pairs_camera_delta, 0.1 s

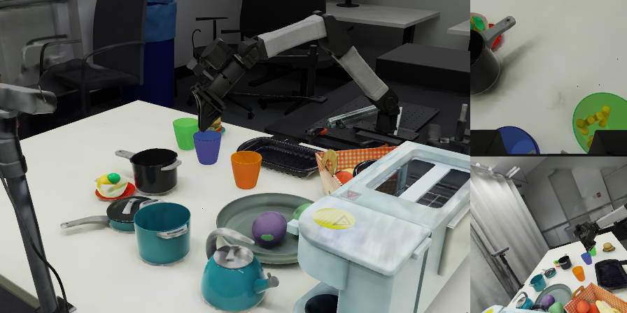R -90 -84 1471, -66 75 5, -25 -28 93, 28. Camera 614, 0 -91 -41

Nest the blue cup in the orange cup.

position x=+1 y=+21 z=-7 rotation rx=+0.0 ry=-2.3 rz=-0.9
